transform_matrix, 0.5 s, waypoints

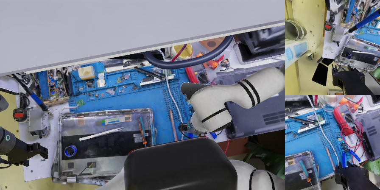R 120 -140 50, -12 -4 -99, -31 -95 7, 30. L 134 344 156, -38 -6 -92, 18 -98 -1, 53. Camera 147 22 850, 15 -3 -99, -19 -98 0
right matrix: 0.944 -0.305 -0.123 0.120 -0.312 -0.949 -0.037 -0.140 -0.105 0.074 -0.992 0.050; gripper: 0.030
left matrix: 0.908 0.184 -0.377 0.134 0.173 -0.983 -0.063 0.344 -0.382 -0.008 -0.924 0.156; gripper: 0.053

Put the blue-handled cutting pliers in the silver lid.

right matrix: 0.945 -0.306 -0.116 0.117 -0.312 -0.950 -0.035 -0.150 -0.099 0.069 -0.993 0.046; gripper: 0.031
left matrix: 0.908 0.184 -0.377 0.134 0.174 -0.983 -0.062 0.344 -0.382 -0.009 -0.924 0.156; gripper: 0.054
